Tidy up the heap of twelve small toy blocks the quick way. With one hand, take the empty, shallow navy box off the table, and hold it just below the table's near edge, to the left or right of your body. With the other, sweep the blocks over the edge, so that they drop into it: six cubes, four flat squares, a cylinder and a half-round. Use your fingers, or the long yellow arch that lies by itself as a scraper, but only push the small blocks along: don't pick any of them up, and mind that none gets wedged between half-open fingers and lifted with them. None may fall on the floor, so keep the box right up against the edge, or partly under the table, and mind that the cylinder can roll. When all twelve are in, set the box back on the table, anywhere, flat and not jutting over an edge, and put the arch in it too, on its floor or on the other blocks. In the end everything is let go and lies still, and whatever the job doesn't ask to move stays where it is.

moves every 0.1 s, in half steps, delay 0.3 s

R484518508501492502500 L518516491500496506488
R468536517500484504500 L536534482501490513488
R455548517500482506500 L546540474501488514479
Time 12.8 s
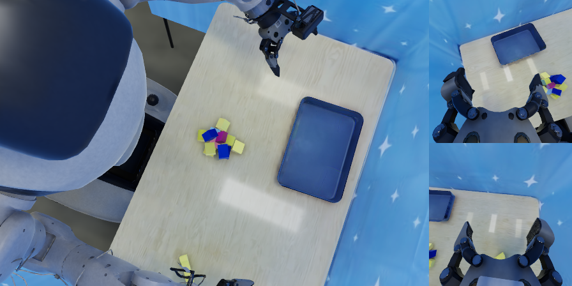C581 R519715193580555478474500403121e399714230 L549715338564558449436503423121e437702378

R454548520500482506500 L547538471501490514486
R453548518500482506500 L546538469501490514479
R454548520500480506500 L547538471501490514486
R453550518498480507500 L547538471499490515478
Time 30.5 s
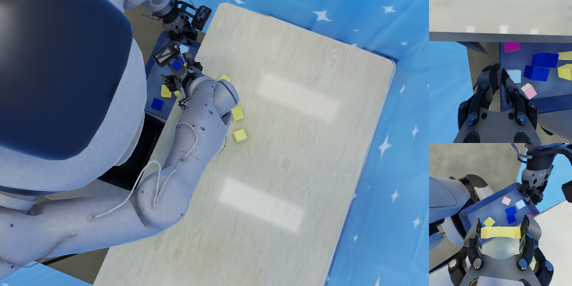C581 R468757349452565559578501563084e471679247 L479788379545584468460487409002e403674383

R509482441500530500490
R507490435500534500490
R505498429501534502490
R505496429501532502490
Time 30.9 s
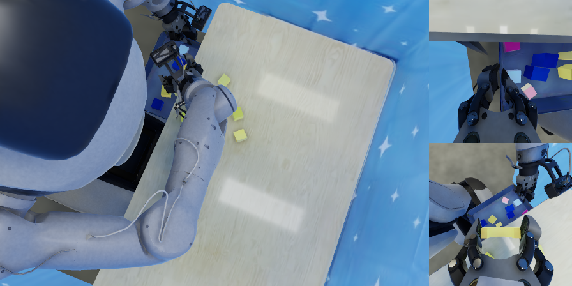C581 R470748343461565565586500552084e473675232 L479788379545584468460487409002e403674383

R507498429500534500490
R507498429500534500490
R504500428501534502490
R505500429499534503490
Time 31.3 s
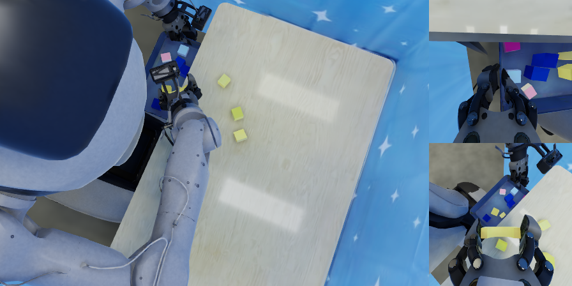C581 R472748330478565573596499529084e468675213 L479788379545584468460487409002e403674383

R502502435499532503490e440510429
R500500446500526500490e443512443
R500498457501522502490
R501498476501512502490
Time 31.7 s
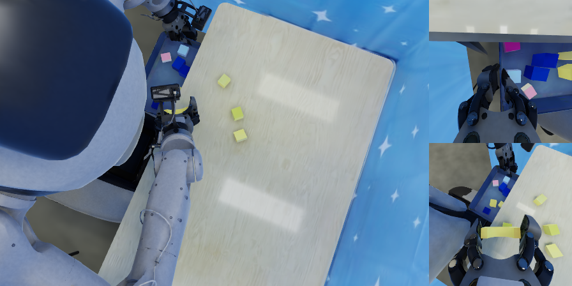C581 R473748316495565575600500507084e460675199 L479788379545584468460487409002e403674383

R503500480500510500490
R503498481500512500490
R498500479500512500490
R497502482500510500490
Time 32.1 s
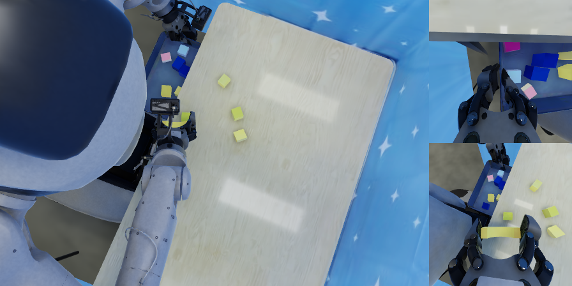C581 R473747310503565576600500496084e453676191 L479788379545584468460487409002e403674383

R498502484501508502490
R499500486501508502490
R501500485500508500490
R498500488500506500490
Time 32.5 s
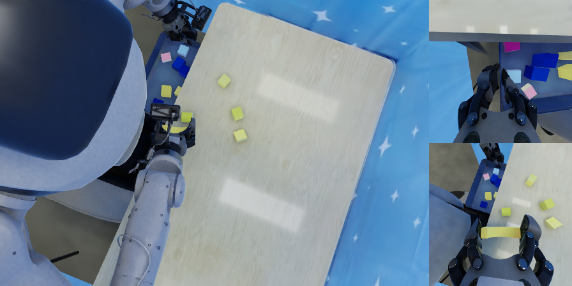C581 R474747307509565575599500489084e449676188 L479788379545584468460487409002e403674383

R500500494
hold
hold
hold
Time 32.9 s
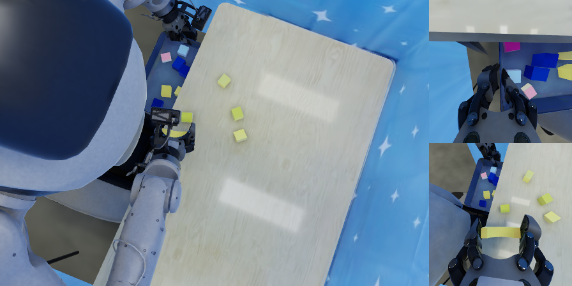C581 R474747304512565575599500485084e447676186 L479788379545584468460487409002e403674383

R498528501
R499556503
R498576501
R497576503
R496564506
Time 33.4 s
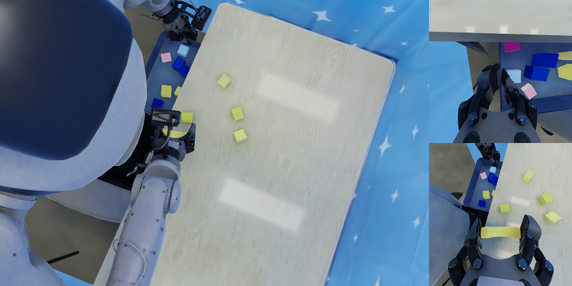C581 R474752304512565575599499484084e447678188 L479788379545584468460487409002e403674383

R495552510e494532524
R498528527501488502490e509524529
R499510541501480502490
R504498554501476497490
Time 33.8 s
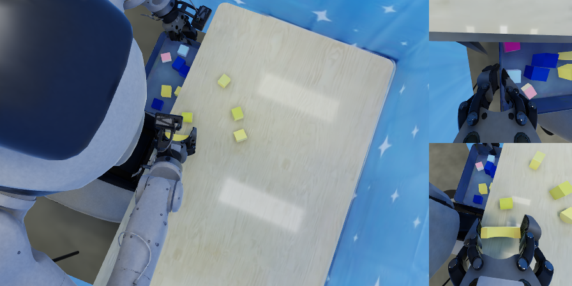C581 R474765305512565575599500485084e448683193 L479788379545584468460487409002e403674383

R500498556501472497490
R500498556501472497490
R500498556499474498490
R496496555499478498490
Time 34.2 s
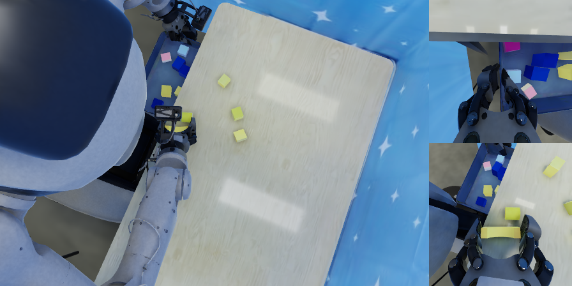C581 R472766314498565576600501502084e453686200 L479788379545584468460487409002e403674383

R494496556501478497490
R490498556500480500490
R487498554500484500490e512516553
R485498551500488500490e504518543
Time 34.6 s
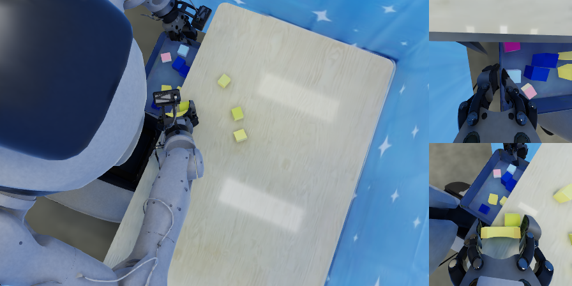C581 R470766324485565575598500519084e460687211 L479788379545584468460487409002e403674383

R487498544502494499490
R490498536502496499490
R495500521
R496500517
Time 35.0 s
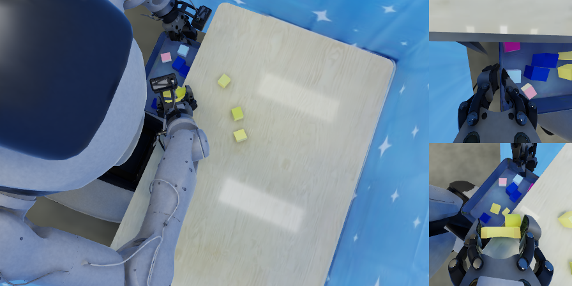C581 R468766334479565573596500527084e462689219 L479788379545584468460487409002e403674383

R495500515
R494500517
R496500517
R496500517
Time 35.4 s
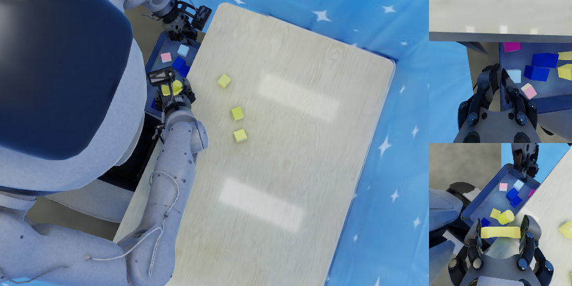C581 R466766337478565573596500528084e462690223 L479788379545584468460487409002e403674383

R496500517
R499500513
R498500507
hold
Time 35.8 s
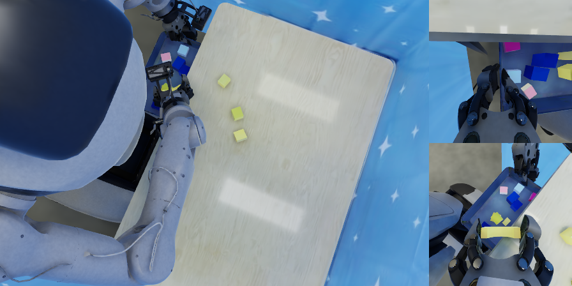C581 R465766340478565573596500528084e462691225 L479788379545584468460487409002e403674383

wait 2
R502470499 L501500502
R503440497 L502500506
R507438497 L502500506
R513442490 L505500507
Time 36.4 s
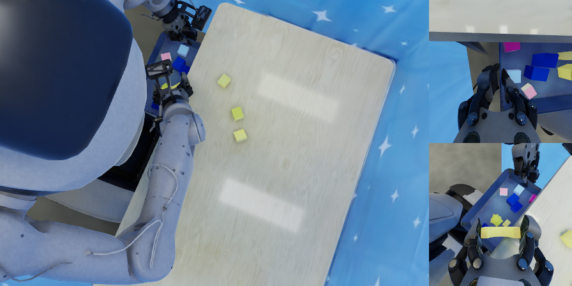C581 R464765341478565572596501528084e463690225 L479788379545584468460487409002e403674383

R516436485 L505500507
R536448471 L505500509
R554470457499504498490e496486463 L505500509
R558488456499506498490e491492467 L505500507
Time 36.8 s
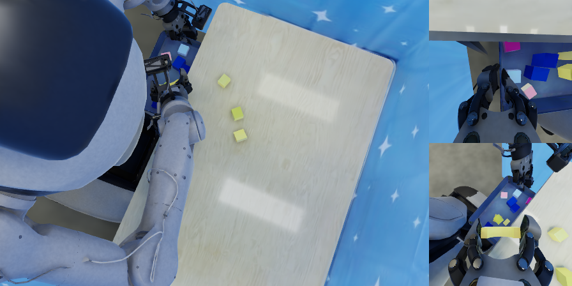C581 R466752340478565573596501528084e464687220 L479788380545584468461486409002e404675383

R555492459 L503500507
R557498454500504500490 L503500507
R567500450 L505500509
R565500451 L505500507
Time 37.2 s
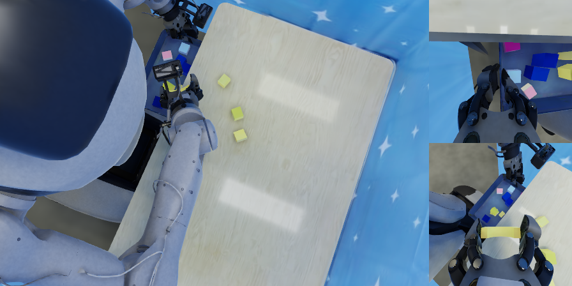C581 R474748332479564573596501527084e465683214 L479788381545584468460486409002e404675384

R567500450499504498490 L505500507
R567500450499506498490e497490482 L503500507
R564500449 L505500507
R564500449499506498490 L505500507
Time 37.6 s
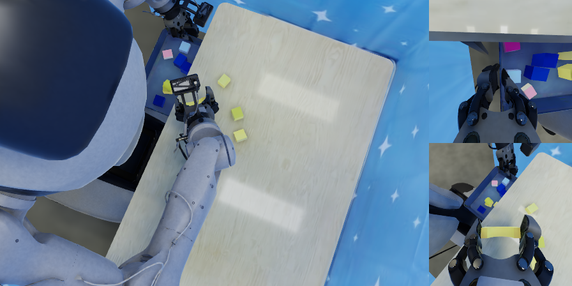C581 R486748323480565574597501525084e465680210 L480788382545584468461486409002e405675384

R565500451499506498490 L505498507
R563498452 L504500509
R565498451499504498490 L503500507
R565498451e517470500 L503500507
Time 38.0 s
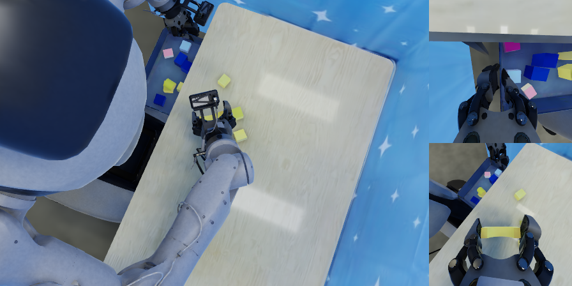C581 R497748313482565574597501523084e465678208 L480788383545583468461486409002e405675385

R563498452500504500490e521466505 L505500507
R563502447497504499490 L505500509
R562502450 L505500507
R559504453497504499490 L503500507
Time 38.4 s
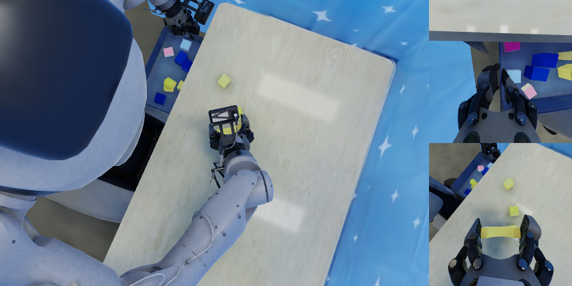C581 R509748304484564575598501521084e467675208 L481788384545584468461486409002e406675385

R562506454e521480526 L503498507
R553506460499504498490e524476527 L505498509
R536536471 L505500509
R520562486 L504500509
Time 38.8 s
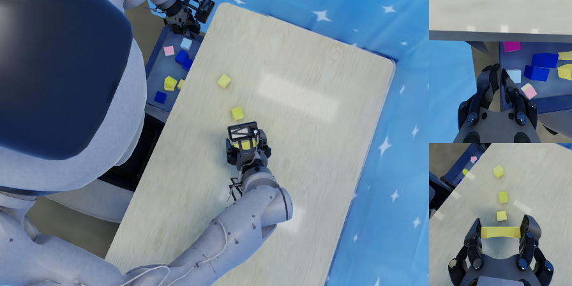C581 R520748295485564576598501518084e470672211 L481788385545584468461486409002e406676386

R505560496 L503500507
R499556503 L505500507
R500558504e501528568 L505500507
R494548517499498503490e502522566 L505498509
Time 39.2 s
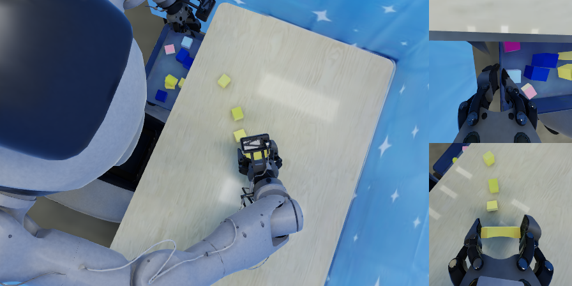C581 R526757291487565575598500518084e472674220 L481788386545584468461487409002e407676386

R489530526496494501490 L506498510
R483510550500490500490 L506500510
R473504564500488500490 L504500509
R475500561500488500490 L503500507e508494514
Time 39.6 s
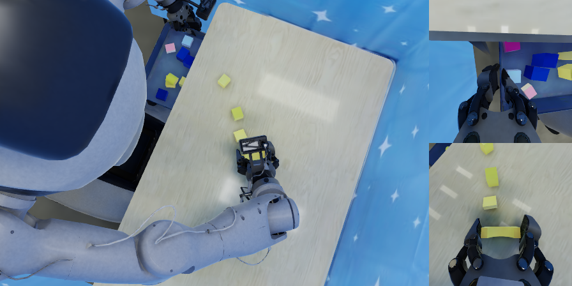C581 R525766294485565575598500519084e472678231 L482788387545583468461486409002e407676387

R473498562500488500490 L505500507e508494514
R469500564500488500490 L500502506
R469498559501490502490 L498502505
R467498558501492502490
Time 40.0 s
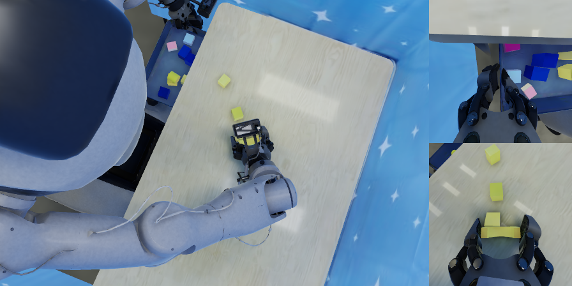C581 R520766305480566573596500526084e472679238 L483788389545583468461487409002e408676388

R466500561500494500490
R466496561502494499490
R467494558503490501490
R468496555503490501490
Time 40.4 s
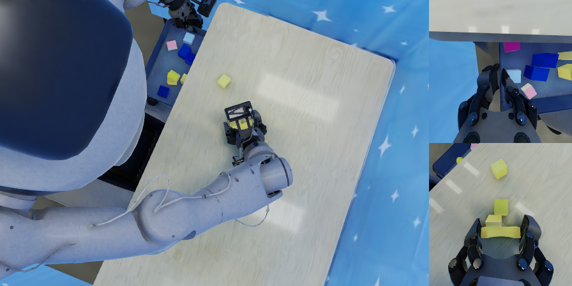C581 R514767316476566571595500532084e472680244 L483788390545583468461487409002e409675389

R464500557500490500490
R462500556500492500490
R462498556500494500490
R459496559503494501490
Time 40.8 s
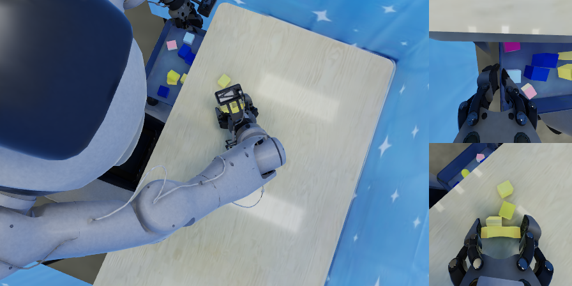C581 R508766327471565570593500538084e471680248 L483788390545584468460487409002e409675389

R459496559
R458498557
R457496555
R455496556
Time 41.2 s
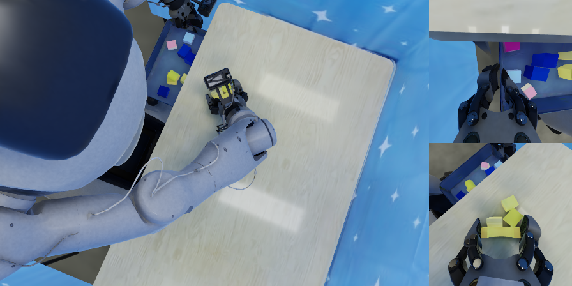C581 R501766337469565569591500541084e469681252 L483788390545584468460487409002e409675389

R455496554
R455496554
R454494552500502500490
R452494553500506500490
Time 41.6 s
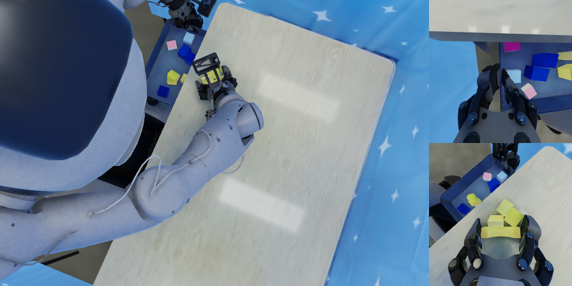C581 R493767348469565569591500541084e468683254 L483788390545584468460487409002e409675389

R467494532
R471498524503502501490 Le504496509
R475500525501506502490 Le504496509
R467498530501506502490
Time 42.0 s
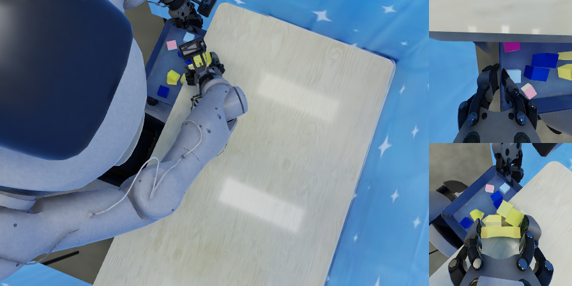C581 R484766357471566570592500539084e466685255 L483788390545584468460487409002e409675389

R481498518
R484498513
R485498512
R482498515503502501490
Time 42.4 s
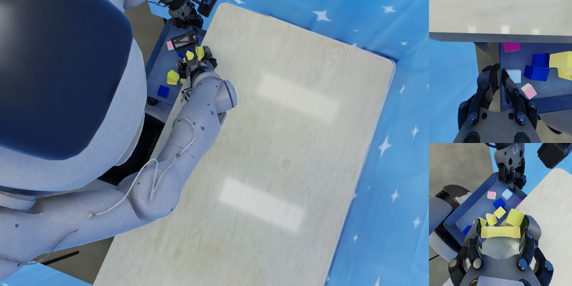C581 R480766361473566571593500535084e464687255 L483788390545583468460487409002e409675390

R486498514e487516501
R488500509
R488496509
R490498508
